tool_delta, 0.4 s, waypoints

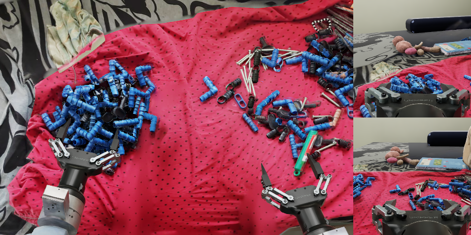R 223 983 269, -22 34 92, 97 0 23, 97. L -175 984 348, 18 31 93, 98 5 -20, 102. Camera 1107, 0 94 34, 100 0 0

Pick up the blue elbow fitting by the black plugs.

R514480558508484492481 L538513501482498523483
